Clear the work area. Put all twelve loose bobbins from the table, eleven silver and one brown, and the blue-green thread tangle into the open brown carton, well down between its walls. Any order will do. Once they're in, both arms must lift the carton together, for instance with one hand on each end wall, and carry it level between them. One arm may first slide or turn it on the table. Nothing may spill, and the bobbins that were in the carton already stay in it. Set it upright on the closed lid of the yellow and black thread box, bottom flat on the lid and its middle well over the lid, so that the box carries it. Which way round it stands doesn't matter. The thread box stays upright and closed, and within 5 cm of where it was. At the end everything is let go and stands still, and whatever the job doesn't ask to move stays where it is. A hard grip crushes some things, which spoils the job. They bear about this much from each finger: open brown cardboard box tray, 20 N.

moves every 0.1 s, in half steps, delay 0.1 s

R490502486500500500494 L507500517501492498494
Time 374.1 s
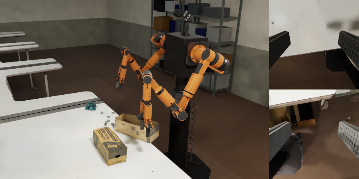C520 R467695793476597492467500594072e517676832 L516691597497600501467498594073e568664610

R483506475501500498494 L513502530501484498494
R463508444503502492489 L522504557501476496489
R448512420502502488489 L529506578503466492489
R440518406503500486489 L530508587505464493489
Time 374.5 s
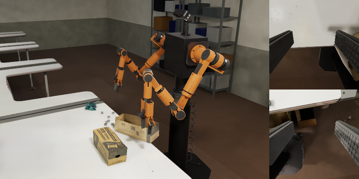C520 R461696784480598494467499594061e513674825 L519690606499600502452498588063e567666618

R438526406505502485489 L530510587505464493490
R440540406505502485490 L533514586505464493494
R445554410503500486494 L533518586503464492500
R452566419503500486500 L529522578503468492500
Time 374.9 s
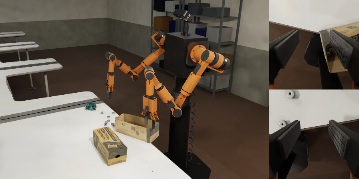C520 R448703765489599497467499595045e502667808 L526692625503600506430498571050e567670636

R456572427505502485500 L524524570504470495500e525518554
R466564441505502487500 L517520547501478496500e525516526
R473554452501500490500 L512516526501490498500
R485540471 L506510508
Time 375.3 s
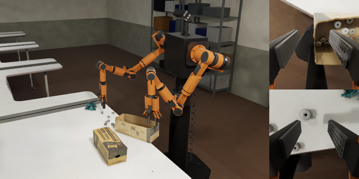C520 R439717750498600500468499595044e497661795 L530696638505599509418499557050e571673647

R493524485 L503504499
R498512493 L501502496
R503506499 L499502496e501502485
R504504501 L499502496e501502485
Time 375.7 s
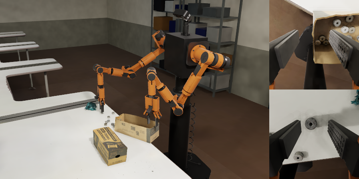C520 R437721747500600500468500595044e496659792 L531697639505599510417499556050e571673648

R506506502 L500502494
R506506502
hold
hold
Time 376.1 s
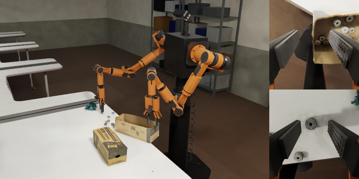C520 R437721747500600500468500595044e496659792 L531697639505599510417499556050e572674647

hold
hold
hold
R502508494500500500494 L502508501500500500494
R502516488500500500494 L502514501500500500494
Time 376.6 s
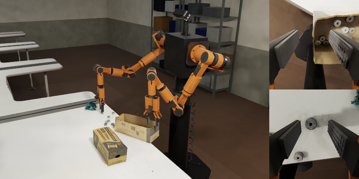C520 R437721747500600500468500595044e496659792 L531697639505599510417499556049e572674647

R501522490500500500489 L503526503501500498489
R501526496500500500489 L504536506501500498489
R503516499500500500489 L506536506500500500489e532518477
R500504500500500500489 L505530504500500500489e529516472
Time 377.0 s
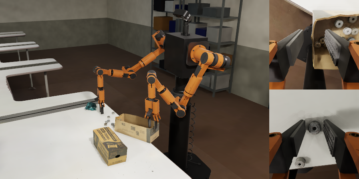C520 R437725745500600500468500595028e496659791 L531703640505599510417499555034e576676646

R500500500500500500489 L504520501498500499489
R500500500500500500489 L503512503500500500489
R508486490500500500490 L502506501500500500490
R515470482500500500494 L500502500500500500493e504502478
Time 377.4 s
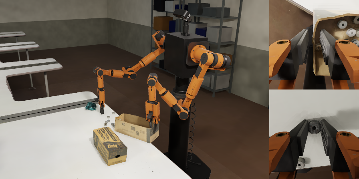C520 R437725745500600500468500595020e497659790 L532706640505599509417499555018e580678643

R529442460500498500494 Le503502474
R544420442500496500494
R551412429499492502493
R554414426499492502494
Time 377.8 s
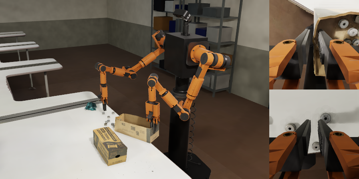C520 R445713736500600500466500594011e498657785 L532707640506599509417500555013e580679640

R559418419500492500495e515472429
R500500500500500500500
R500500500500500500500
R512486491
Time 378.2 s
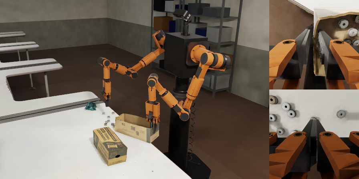C520 R451703728499600500463499593000e499654776 L532707640506599509417500555013e580679640

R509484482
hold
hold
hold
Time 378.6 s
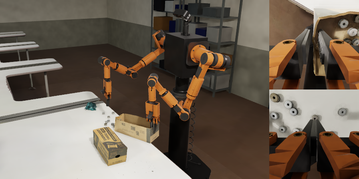C520 R451700725499600500462500593000e498653776 L532707640506599509417500555013e580679640

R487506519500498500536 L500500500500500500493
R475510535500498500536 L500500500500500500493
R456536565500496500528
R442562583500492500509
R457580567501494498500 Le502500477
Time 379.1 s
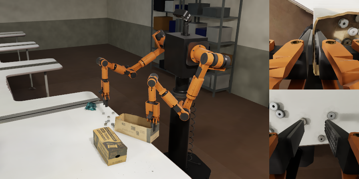C520 R445706735499600500459499591035e497655782 L532707640506599510417500555003e580679640

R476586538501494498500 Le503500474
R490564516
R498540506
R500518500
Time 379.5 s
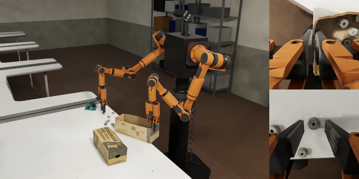C520 R440721743500600501456499590035e497659789 L532707640506599509417500555003e581679637

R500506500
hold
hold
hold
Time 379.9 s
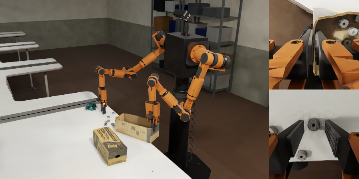C520 R440723743500600501456499590035e498660789 L532707640506599510417500555003e581679637

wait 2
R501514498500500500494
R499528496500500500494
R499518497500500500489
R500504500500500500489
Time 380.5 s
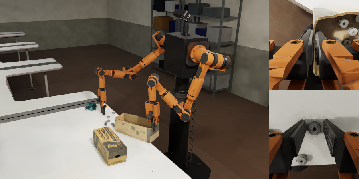C520 R439725742500600500456499590028e498660789 L532707640506599510417500555003e581679637

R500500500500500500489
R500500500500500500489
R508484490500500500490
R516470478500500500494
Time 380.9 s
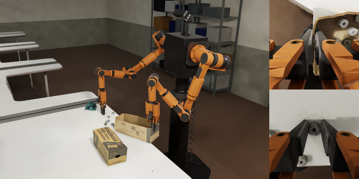C520 R440725742500600500456499590020e498660788 L532707640506599510417500555003e581679637

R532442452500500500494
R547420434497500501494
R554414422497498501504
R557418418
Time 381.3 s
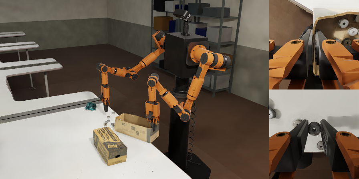C520 R448713731500600500456500590016e500658781 L532707640506599510417500555003e581679637

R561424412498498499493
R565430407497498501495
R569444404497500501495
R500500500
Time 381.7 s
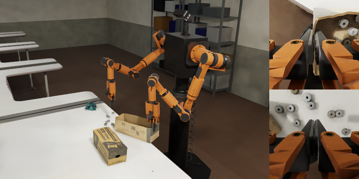C520 R461698713500600498456502590001e502652769 L532707640506599510417500555003e581679637

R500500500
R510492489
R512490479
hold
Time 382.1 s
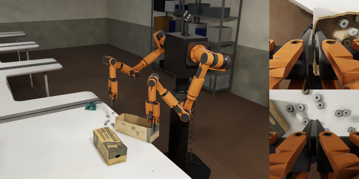C520 R463695710499600498455502590000e503650765 L532707640506599510417500555003e581679637

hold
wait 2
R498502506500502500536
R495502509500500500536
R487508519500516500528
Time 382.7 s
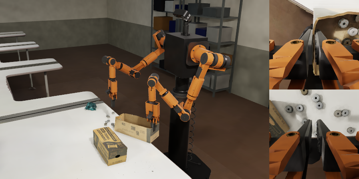C520 R462696711499600498456501590017e503650766 L532707640506599510417500555003e581679637

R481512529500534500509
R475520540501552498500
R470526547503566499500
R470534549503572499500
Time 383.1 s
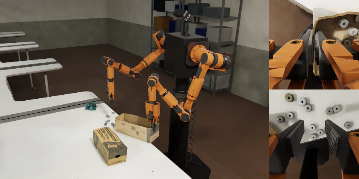C520 R458699717499600499485501599034e504653769 L532707640506599510417500555003e581679637

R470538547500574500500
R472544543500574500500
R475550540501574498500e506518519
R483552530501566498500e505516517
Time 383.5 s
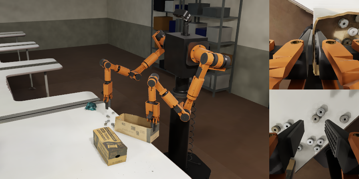C520 R451707727498600499541501591034e506657771 L532707640506599510417500555003e581679637

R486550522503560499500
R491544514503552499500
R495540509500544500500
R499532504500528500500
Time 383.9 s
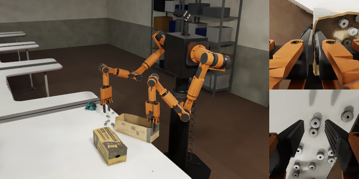C520 R448717731499600501576500565034e507659773 L532707640506599510417500555003e581679637

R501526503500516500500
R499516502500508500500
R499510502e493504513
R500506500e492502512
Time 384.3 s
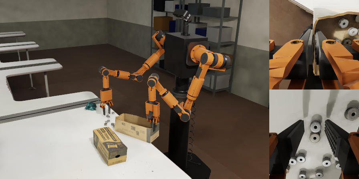C520 R448722732499600501583500556034e509660773 L532707640506599510417500555003e581679637

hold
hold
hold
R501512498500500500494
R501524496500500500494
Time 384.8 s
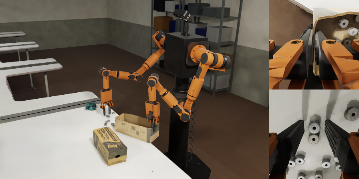C520 R448723732499600501583500556034e509661775 L532707640506599510417500555003e581679637

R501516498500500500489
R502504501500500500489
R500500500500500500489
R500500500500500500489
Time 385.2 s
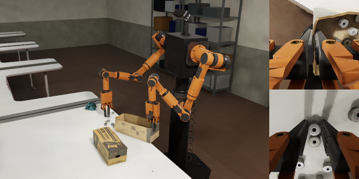C520 R448725732499600501583500556020e509661775 L532707640506599510417500555003e581679637

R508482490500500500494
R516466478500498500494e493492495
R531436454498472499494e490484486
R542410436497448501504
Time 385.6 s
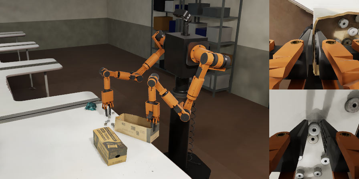C520 R452721728500600501580499560020e509660773 L532707640506599510417500555003e581679637

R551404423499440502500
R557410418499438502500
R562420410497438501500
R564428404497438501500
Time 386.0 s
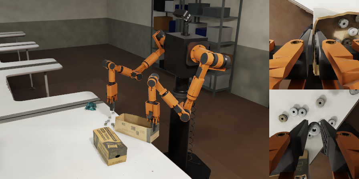C520 R463702712499600499547501588020e508653765 L532707640506599510417500555003e581679637

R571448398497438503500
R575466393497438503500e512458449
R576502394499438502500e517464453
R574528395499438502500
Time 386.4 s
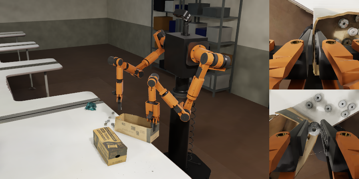C520 R477693691499600497502503600020e510645754 L532707640506599510417500555003e581679637

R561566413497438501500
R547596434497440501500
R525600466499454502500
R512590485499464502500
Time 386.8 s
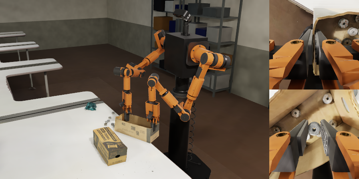C520 R489708674499600496458504591020e513642749 L532707640506599510417500555003e581679637

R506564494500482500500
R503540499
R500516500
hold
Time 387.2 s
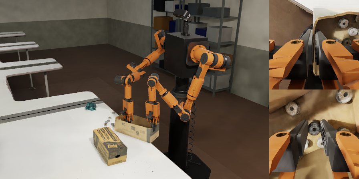C520 R490720673499600495447504585020e513644750 L532707640506599510417500555003e581679637

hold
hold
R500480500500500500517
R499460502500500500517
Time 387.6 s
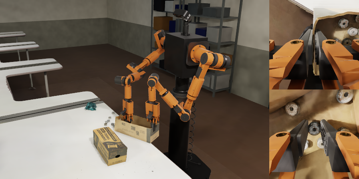C520 R490720673499600495447503585021e513644750 L532707640506599510417500555003e581679637

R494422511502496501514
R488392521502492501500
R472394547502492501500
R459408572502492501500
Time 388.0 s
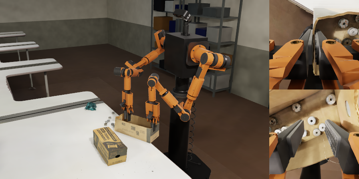C520 R489703677499600496444503583035e508641752 L532707640506599510417500555003e581679637

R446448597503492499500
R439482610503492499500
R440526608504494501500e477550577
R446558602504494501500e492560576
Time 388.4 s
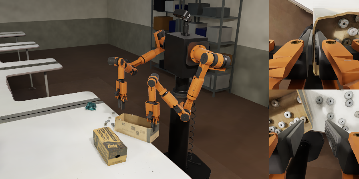C520 R477693696499600498439501579035e498643764 L532707640506599510417500555003e581679637

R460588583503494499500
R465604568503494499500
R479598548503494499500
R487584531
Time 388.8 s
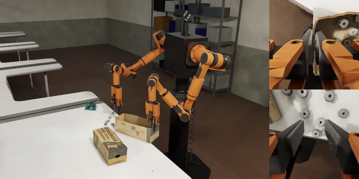C520 R469711712499600500435500576035e498655778 L532707640506599510417500555003e581679637

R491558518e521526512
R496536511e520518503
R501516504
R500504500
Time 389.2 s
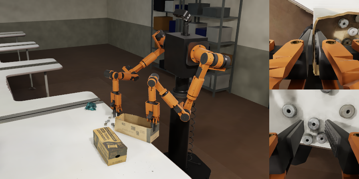C520 R468722716500600501434500575035e501660781 L532707640506599510417500555003e581679637

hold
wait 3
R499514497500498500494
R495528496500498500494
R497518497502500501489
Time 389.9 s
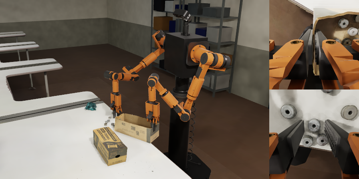C520 R467724716500600500434500575032e502660781 L532707640506599510417500555003e581679637

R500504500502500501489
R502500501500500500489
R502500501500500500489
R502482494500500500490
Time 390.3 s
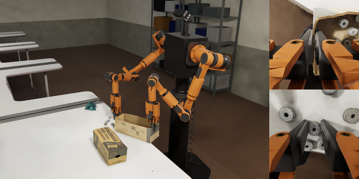C520 R467726715500600501433499575020e502660781 L532707640506599510417500555003e581679637

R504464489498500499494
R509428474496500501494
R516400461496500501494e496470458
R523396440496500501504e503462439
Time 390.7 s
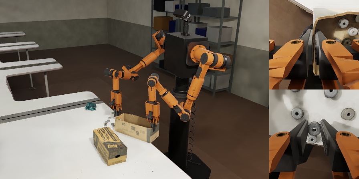C520 R469715712500600500434500575020e501657777 L532707640506599510417500555003e581679637

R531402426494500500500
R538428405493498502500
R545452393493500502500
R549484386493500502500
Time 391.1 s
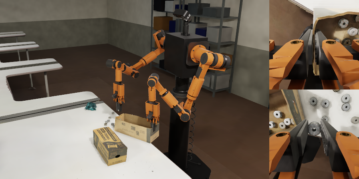C520 R475697695499600495434503575020e502648763 L532707640506599510417500555003e581679637

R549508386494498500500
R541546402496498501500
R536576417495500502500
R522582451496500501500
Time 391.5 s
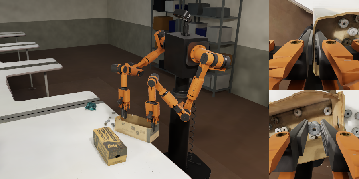C520 R484703673499600491433506574020e510642751 L532707640506599510417500555003e581679637

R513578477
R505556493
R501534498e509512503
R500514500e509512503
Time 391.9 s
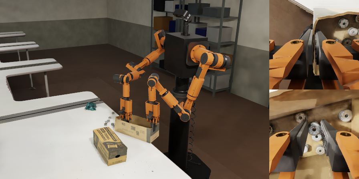C520 R487717668499599490433507574020e512643750 L532707640506599510417500555003e581679637

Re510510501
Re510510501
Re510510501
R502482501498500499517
